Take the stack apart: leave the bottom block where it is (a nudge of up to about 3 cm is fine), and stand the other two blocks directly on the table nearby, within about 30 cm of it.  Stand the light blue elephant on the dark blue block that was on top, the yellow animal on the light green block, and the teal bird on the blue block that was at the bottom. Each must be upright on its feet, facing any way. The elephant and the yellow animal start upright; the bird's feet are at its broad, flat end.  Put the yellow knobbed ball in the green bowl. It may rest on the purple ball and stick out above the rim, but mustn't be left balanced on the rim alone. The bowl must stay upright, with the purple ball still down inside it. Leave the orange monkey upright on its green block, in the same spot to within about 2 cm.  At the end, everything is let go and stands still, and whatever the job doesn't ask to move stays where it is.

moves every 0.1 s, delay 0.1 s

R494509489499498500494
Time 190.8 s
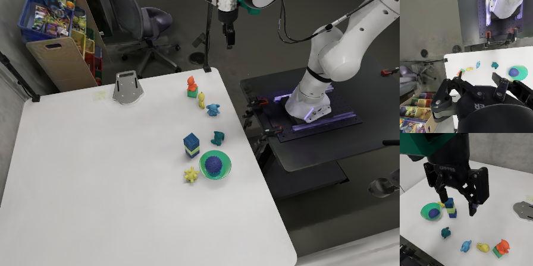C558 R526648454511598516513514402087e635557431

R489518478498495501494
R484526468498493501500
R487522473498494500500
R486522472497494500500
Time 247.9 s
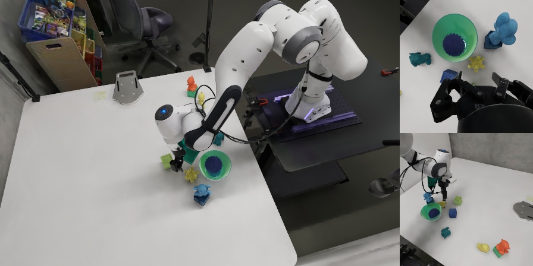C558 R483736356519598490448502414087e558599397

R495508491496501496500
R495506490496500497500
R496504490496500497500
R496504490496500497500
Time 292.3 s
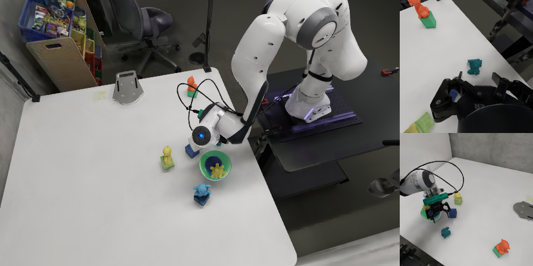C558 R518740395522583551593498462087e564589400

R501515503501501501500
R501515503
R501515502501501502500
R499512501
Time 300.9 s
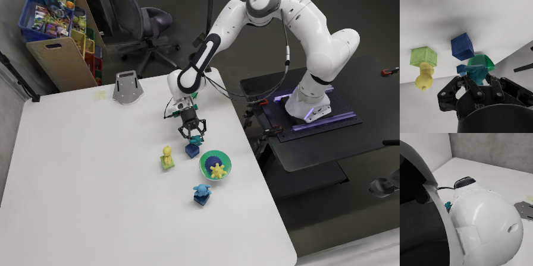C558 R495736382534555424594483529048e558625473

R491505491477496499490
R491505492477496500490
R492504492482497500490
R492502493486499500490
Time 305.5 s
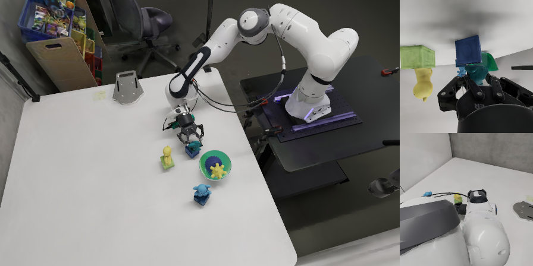C558 R494742379539535415592488537048e555642469

R493510497e494506490
R493509496e495506490
R493508497
R494507497
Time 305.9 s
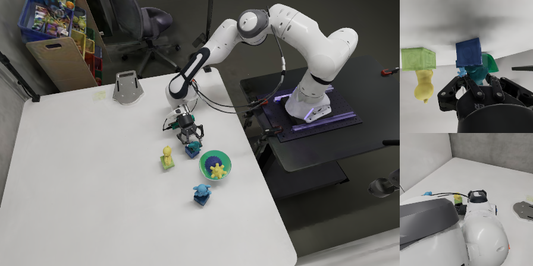C558 R494743379538534414592489537048e554642469

R494506498
R495506498
R496506499
R497506500
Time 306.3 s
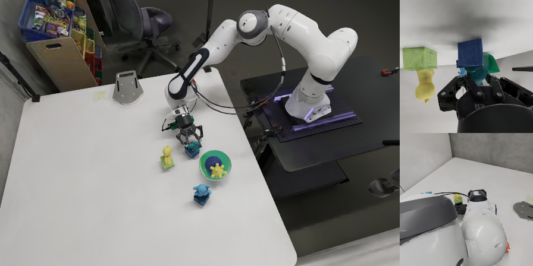C558 R493743379539535415592490537048e553642468

R498506500
R498506500
R498506500500501501539
R498506500500501501539
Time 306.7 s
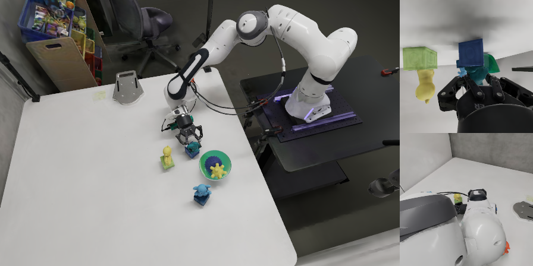C558 R493743378539535415592490538048e553642467

R498506500500501500539
R499504499500501500533
R500502498499501500525
R500500497499501500516e499500499
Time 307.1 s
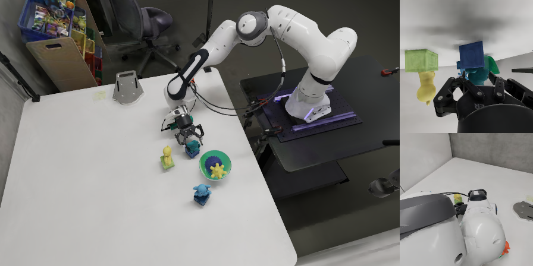C558 R493745379539536415592490538079e553642466

R500499498499501500508e499499499
R500498499
hold
hold
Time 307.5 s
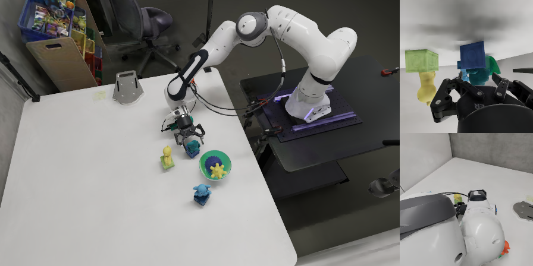C558 R492745378538535414592490537087e553643466

hold
R498490508
R495482515
R492473522
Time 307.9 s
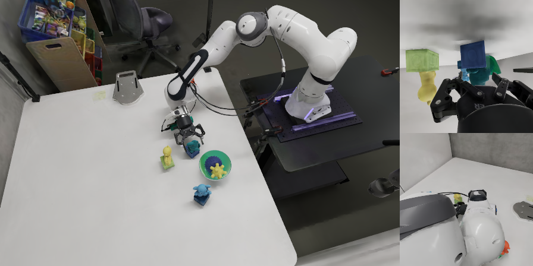C558 R492744379537535414593491536087e553642467

R492465526
R493455527
R495449526
R497442522500498498500
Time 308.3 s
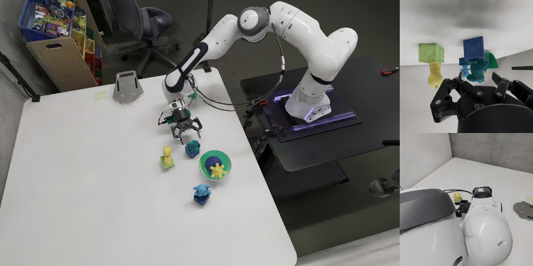C558 R487735386536536414593493536087e554637469

R500438519500498497500
R505452513501498496500
R509469508501498496500
R512485504501499496500
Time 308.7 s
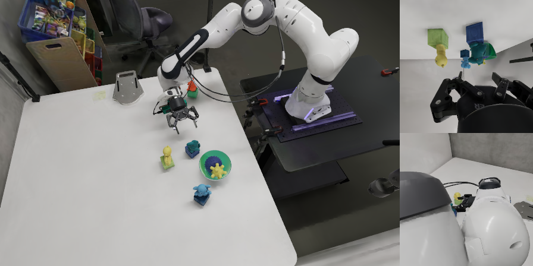C558 R484722390536536414593494536087e556630471

R513492501501499496500
R512494501501499496500
R510494503501500496500
R508494504
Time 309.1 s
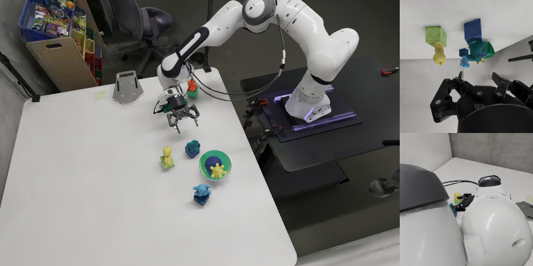C558 R486721390537535414593492537087e556628471

R505494504
R503495502
R501497500
hold
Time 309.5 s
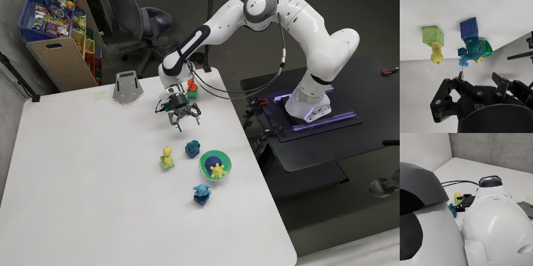C558 R487720391538535414593490536087e557627472

hold
R500502499
R499502500
R499502500
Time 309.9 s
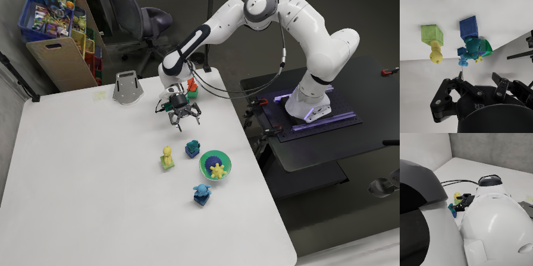C558 R488719391538535414592490537087e557627472

R499502500
R499502500
R499502500
R499502500
R499502500
R499502500
R499502500
R499502501
R499502501
R499502501
R499502501
R499502501
R498502501
R498501500
R498501500
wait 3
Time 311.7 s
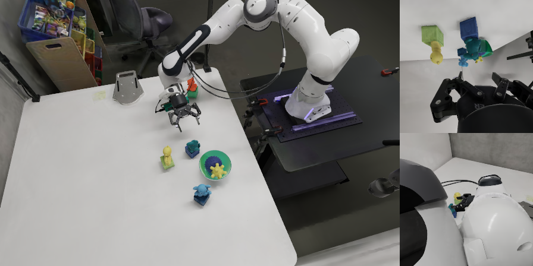C558 R487720391538535414592490537087e557627472

hold
hold
hold
hold
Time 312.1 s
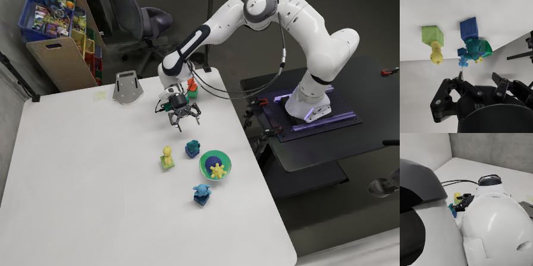C558 R487720391538535415592490537087e557627472

done
